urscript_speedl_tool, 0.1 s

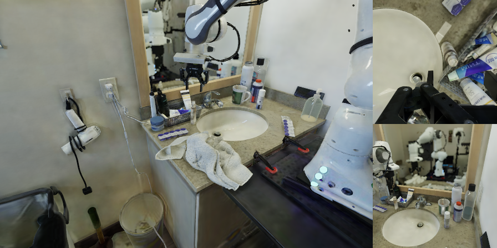R 36 305 849, 0 100 0, -93 0 38, 69. Camera 498, 0 51 86, 100 0 0

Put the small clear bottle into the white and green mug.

speedl(in_tool([0.005, 0.001, 0.098, 0.00, 0.00, 0.00]), a=5)
rq_move(121)
